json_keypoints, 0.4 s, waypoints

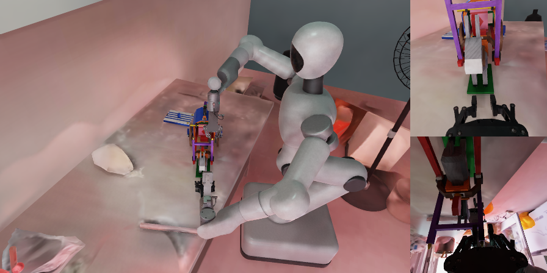R 412 95 216, -4 49 -87, -100 -8 0, 18. L 436 222 63, 15 -96 -24, -99 -15 -3, 24. Camera 349 975 1016, 8 -74 -66, -99 -11 0
{"right": {"points": [416.3, 36.0, 320.8, 430.8, 96.4, 216.4, 392.8, 93.4, 216.4]}, "left": {"points": [417.4, 337.5, 92.1, 414.1, 219.1, 62.7, 457.9, 225.8, 64.0]}}

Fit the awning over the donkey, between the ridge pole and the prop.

{"right": {"points": [419.8, 16.7, 355.8, 434.9, 77.4, 251.7, 397.2, 74.7, 251.5]}, "left": {"points": [417.3, 337.5, 92.0, 414.4, 219.1, 62.7, 457.6, 225.8, 64.1]}}
